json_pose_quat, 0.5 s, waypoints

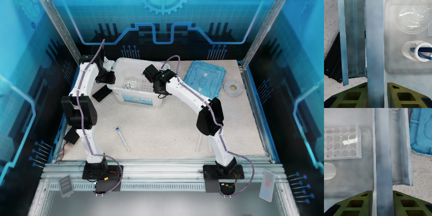R 410 -8 163, 51 -10 -86, -19 -98 0, 15. L 462 297 165, 31 -8 -95, -18 -98 2, 14. Camera -165 2 959, 50 0 -87, 0 -100 0
{"right": {"position": [0.410, -0.008, 0.163], "rotation": [0.026, 0.959, -0.093, 0.267], "gripper": 0.015}, "left": {"position": [0.462, 0.297, 0.165], "rotation": [0.026, 0.983, -0.087, 0.162], "gripper": 0.014}}

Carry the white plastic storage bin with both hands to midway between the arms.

{"right": {"position": [0.412, -0.008, 0.165], "rotation": [0.024, 0.957, -0.095, 0.274], "gripper": 0.000}, "left": {"position": [0.466, 0.298, 0.166], "rotation": [0.017, 0.982, -0.089, 0.167], "gripper": 0.000}}
